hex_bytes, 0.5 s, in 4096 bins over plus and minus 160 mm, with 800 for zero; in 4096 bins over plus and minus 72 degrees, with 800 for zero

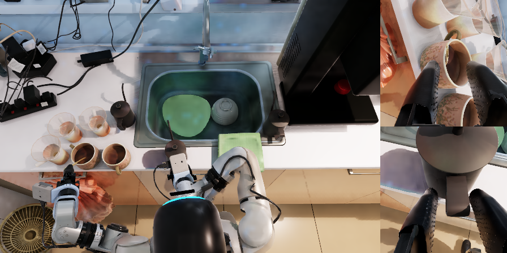R -60 797 240, -20 65 73, 97 0 26, 34. L -416 759 208, -37 52 77, 25 -74 62, 27. Camera 862, -3 90 44, 100 3 0

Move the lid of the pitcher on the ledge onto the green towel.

8FE81871686786D7B58F9800800800800800800A49
